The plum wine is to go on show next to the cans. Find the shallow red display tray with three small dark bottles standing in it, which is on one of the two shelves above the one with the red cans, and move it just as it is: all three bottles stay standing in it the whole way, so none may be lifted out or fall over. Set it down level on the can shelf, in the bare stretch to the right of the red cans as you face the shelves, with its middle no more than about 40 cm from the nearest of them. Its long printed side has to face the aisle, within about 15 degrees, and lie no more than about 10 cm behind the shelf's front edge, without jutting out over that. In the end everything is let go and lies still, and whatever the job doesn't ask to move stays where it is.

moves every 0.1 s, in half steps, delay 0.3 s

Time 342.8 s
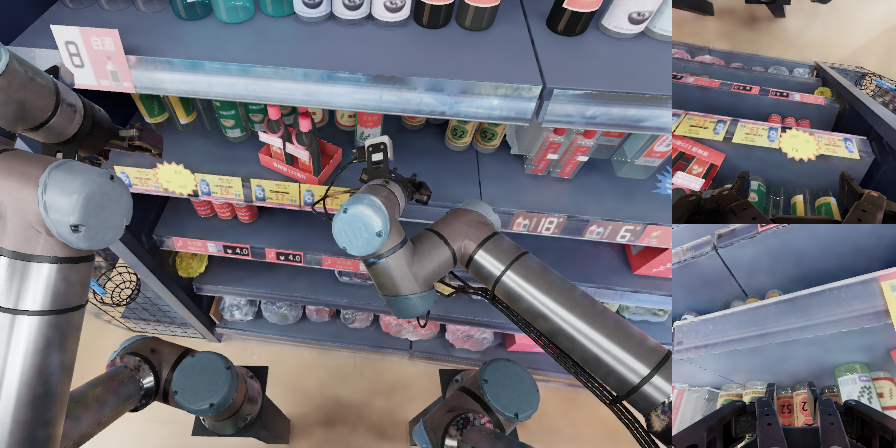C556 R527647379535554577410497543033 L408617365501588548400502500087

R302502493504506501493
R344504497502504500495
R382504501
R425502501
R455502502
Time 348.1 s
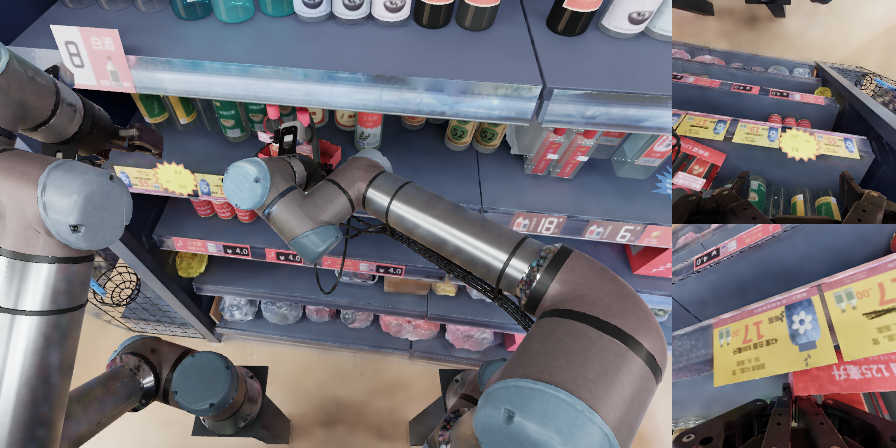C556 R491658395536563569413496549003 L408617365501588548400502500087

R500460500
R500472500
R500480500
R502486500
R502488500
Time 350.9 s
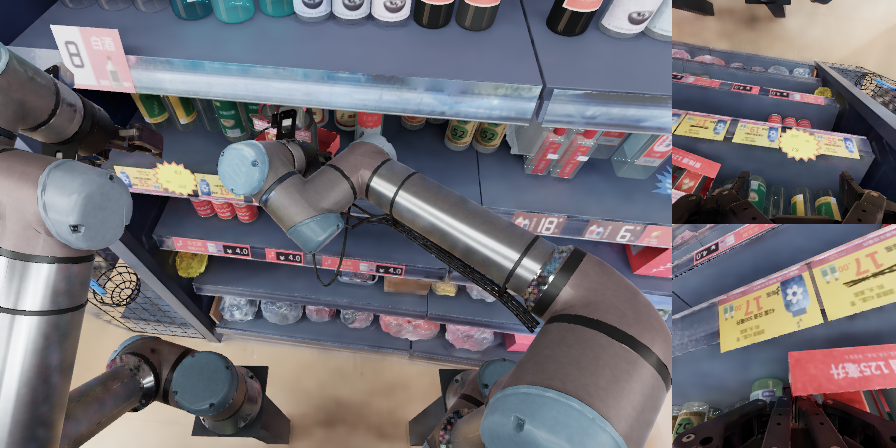C556 R490648395534563569413494549004 L408617365501588548400502500087

R521486358502468500497
R523486334502464500497
R526486318500460500497
R525498326500462500497
R525512338500464500497
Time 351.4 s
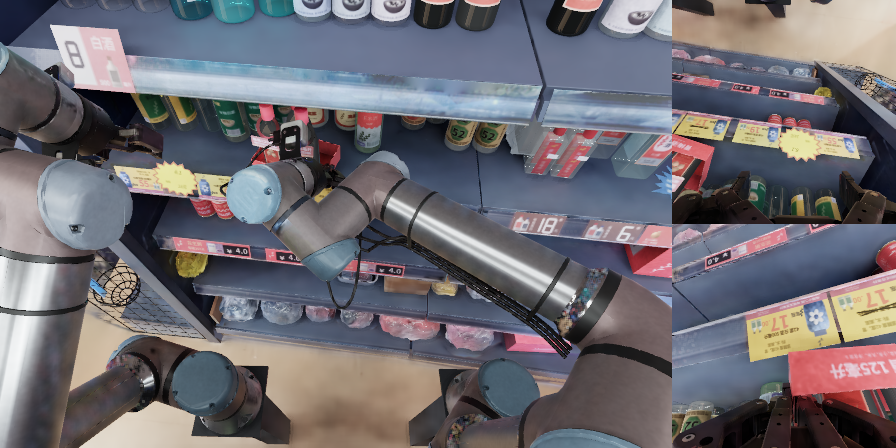C556 R492647382528563573409494540004 L408617365501588548400502500087

R521538368500472500497
R519562392500476500497
R515598426500484500497
R511630451500488500497
R509666471500494500497
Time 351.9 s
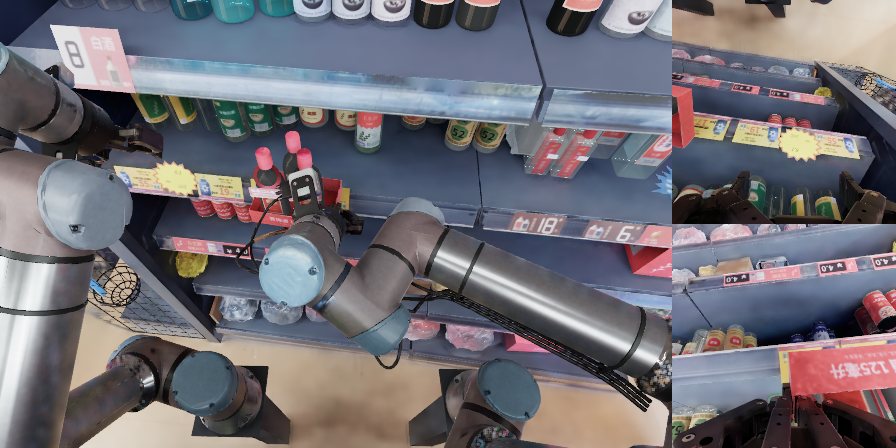C556 R495648357514563577403494523004 L408617365501588548400502500087

R507692485
R507712493
R509722497
R508724501
R509724504
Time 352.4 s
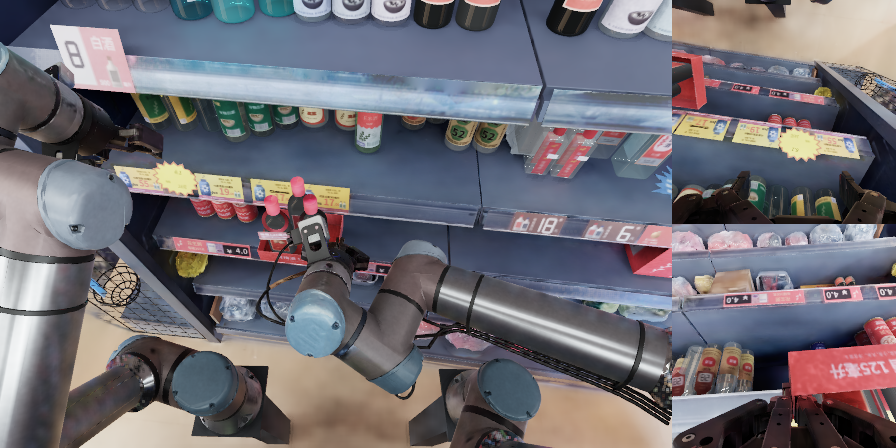C556 R497668350509562578402494517004 L408617365501588548400502500087

R513706519
R514688533
R517658562
R520632585
R523598622
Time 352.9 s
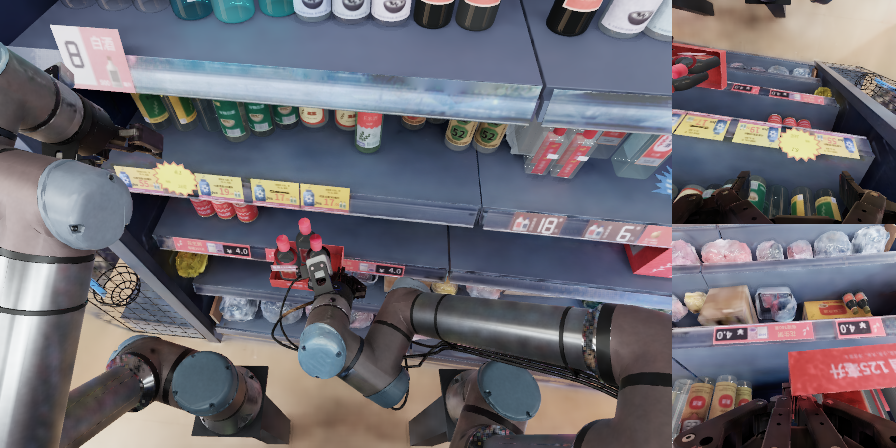C556 R497701351509562578402494517004 L408617365501588548400502500087

R526574653
R529550680
R530534698
R529522694
R528516686
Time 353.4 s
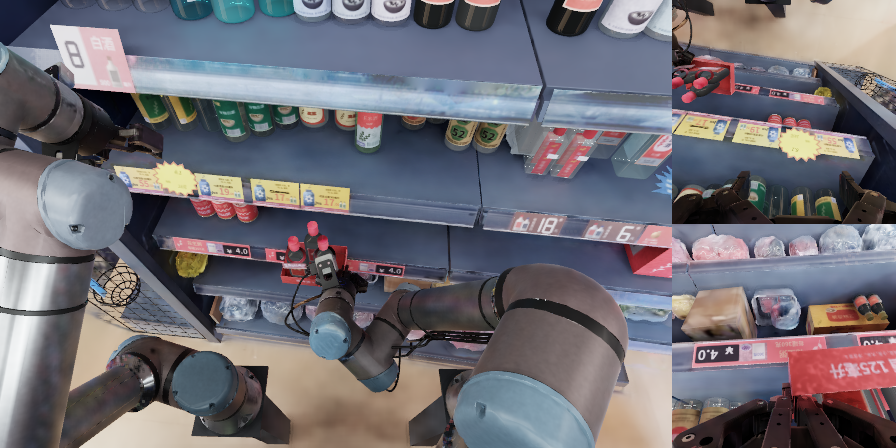C556 R500719362509563577402494517004 L408617365501588548400502500087

R523522658
R521532634
R515540598
R510548571
R506544544
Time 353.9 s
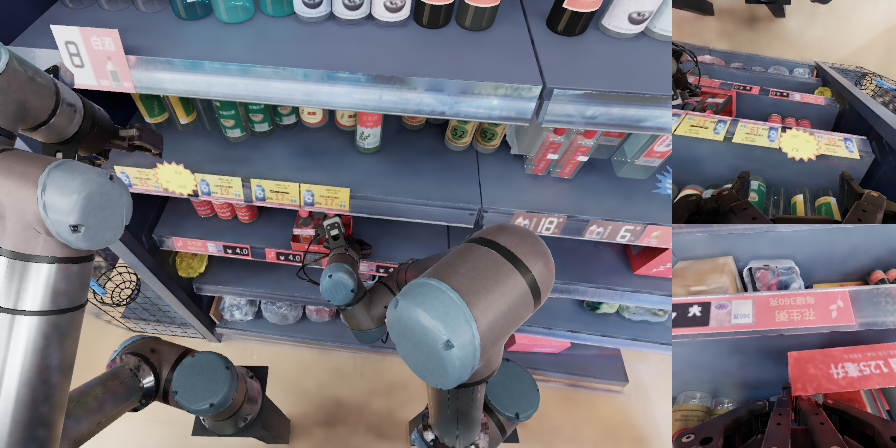C556 R504725392509563577402494517004 L408617365501588548400502500087

R504540525
R501528514
R501518506
R501508504
R500504502
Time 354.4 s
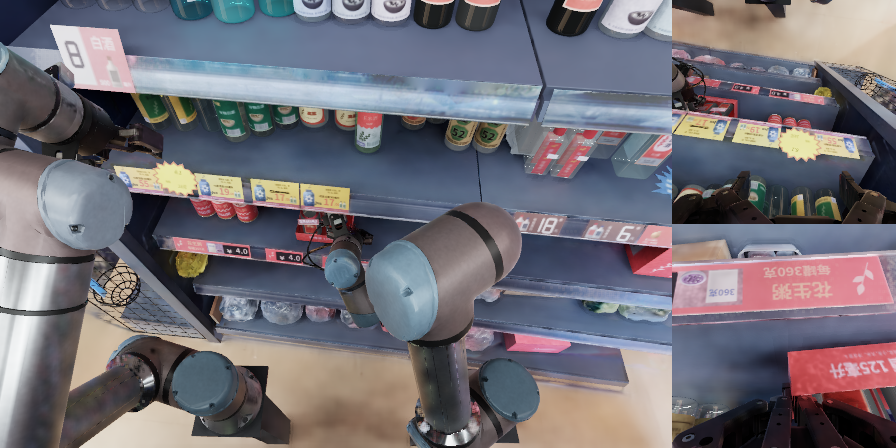C556 R505731403509563577402494517004 L408617365501588548400502500087

hold
hold
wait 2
R500500502500500500514
R500500502500500500507
R500498500500500500508
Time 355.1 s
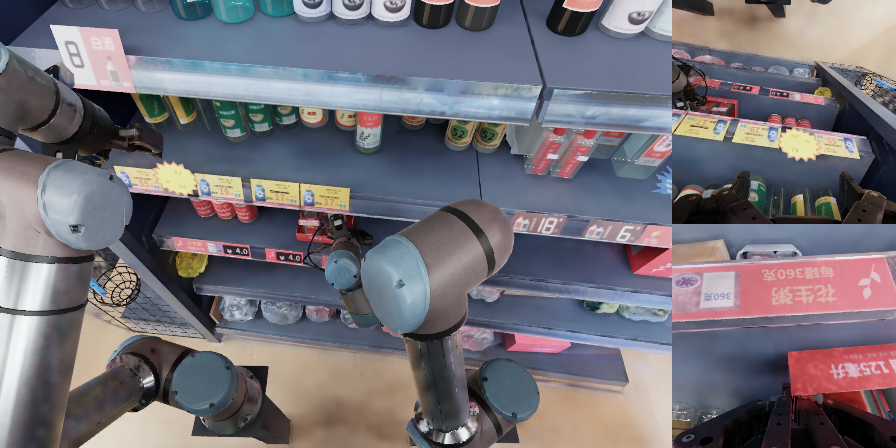C556 R505733403509562578402494517004 L408617365501588548400502500087

R500496498500500500508
R499486486
R498478475
R496460457
R494446440
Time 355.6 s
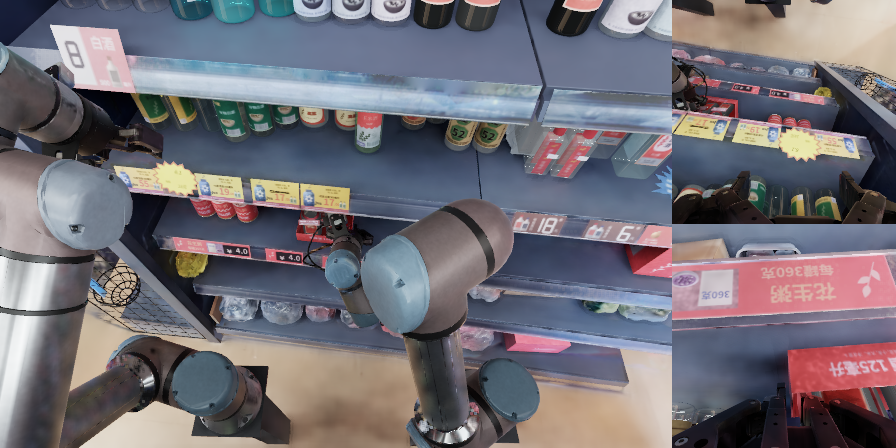C556 R505732403509562578402494517015 L408617365501588548400502500087

R491438425500498498505
R489434413503498496505
R487438388505496493522
R485444369508496491522
R484452363510496490532
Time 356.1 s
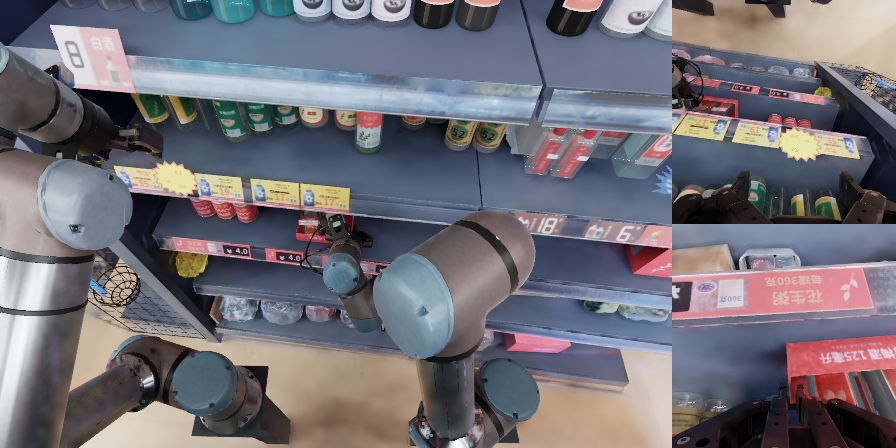C556 R505727398509562578402494517011 L408617365501588548400502500087

R485460365510496488530
R489470388510496490527
R491478413508496491517
R496486442505498495511
R498492465
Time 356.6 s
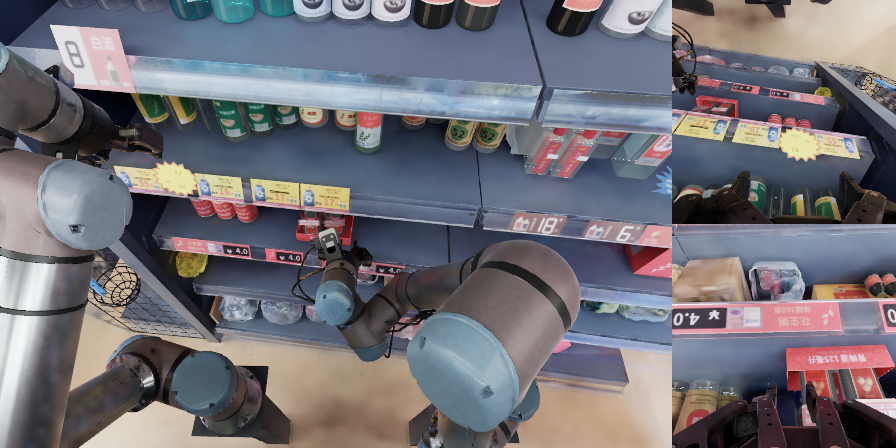C556 R502718379510559580401497515036 L408617365501588548400502500087

R500496480
R500498488
R501500494
R501500496
hold
